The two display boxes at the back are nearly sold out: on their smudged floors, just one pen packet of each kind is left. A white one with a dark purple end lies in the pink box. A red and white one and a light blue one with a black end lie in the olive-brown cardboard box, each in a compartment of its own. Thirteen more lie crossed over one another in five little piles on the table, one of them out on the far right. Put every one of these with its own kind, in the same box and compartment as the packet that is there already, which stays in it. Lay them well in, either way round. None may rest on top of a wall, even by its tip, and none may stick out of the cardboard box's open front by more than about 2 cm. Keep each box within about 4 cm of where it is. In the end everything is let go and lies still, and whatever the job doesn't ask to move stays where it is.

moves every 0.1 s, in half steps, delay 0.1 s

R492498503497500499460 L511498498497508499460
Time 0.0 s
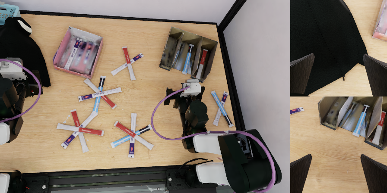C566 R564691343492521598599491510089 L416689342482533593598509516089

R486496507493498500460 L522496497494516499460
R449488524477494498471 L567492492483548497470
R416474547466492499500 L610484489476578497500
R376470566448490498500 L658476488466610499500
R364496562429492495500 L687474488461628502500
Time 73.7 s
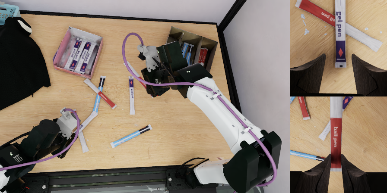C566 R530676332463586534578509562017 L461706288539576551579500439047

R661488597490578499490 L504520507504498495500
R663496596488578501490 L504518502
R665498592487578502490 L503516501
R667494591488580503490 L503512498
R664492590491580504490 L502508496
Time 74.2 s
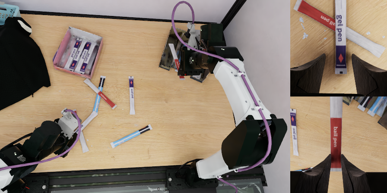C566 R561675352480588543597513518017 L462709290540574554580500440047

R653492581491576504490 L501508494
R642494569491572504490 L501508494
R603504542491554504490 L500508493
R570514518491540501490 L500508493
R537524497493526500490 L499506496
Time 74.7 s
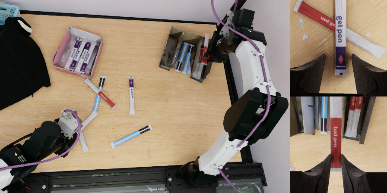C566 R589675370495588546595518476017 L462709290541573554580500440047

R520528494494516499490
R517528493496512498490
R517530493498510497490
R518520498499510496490
R517510501499510496490
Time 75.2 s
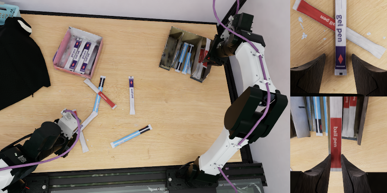C566 R591681370497590543593519468017 L462710290541574554580500440047

R518500502501510494490
R518500502501508494490
R519500499501508494490
R519500499499508496490
R516500499499508496490
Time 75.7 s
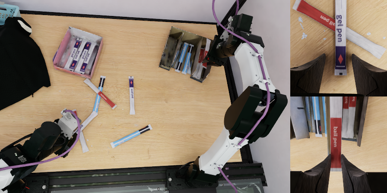C566 R592681370498590544593518468017 L462710290541574554580500440047

R511502498499506498490
R508500497
R504500499
hold
hold
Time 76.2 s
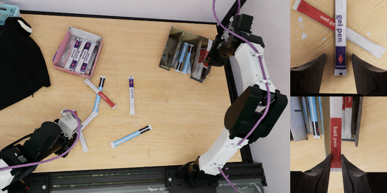C566 R593682370500590544592517465017 L462710290541574554580500440047

hold
hold
R499514498496500501490 L502500499500500500486
R502528499494500502490 L504500499500500500486
R503546501491500501490 L504500499500500500464
R504562499488502503490 L500500500501498502474
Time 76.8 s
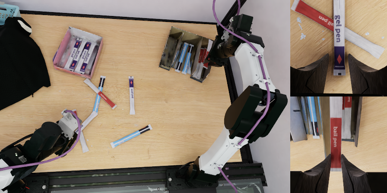C566 R593683370500590543592517465017 L463710290542573554580499440030

R506570506488502503490 L498500501501498502483
R507570510489502505490 L496500501501496502492
R508562519491500504490 L495488511501496502492
R508554526491500504490 L493478519501494502492
R508534530 L488438558499490503490
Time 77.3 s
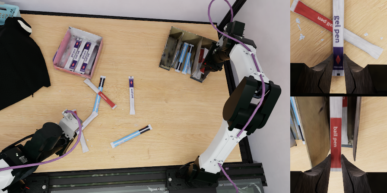C566 R595697370499594534591515462017 L463710290541573554580499440017

R507514532 L485396597499484503490
R502498518 L483360644498480501490
R499496510 L487350660499484498490
R498494508503498501514 L484388660494486502490
R498496508503498501507 L481426652491488501490
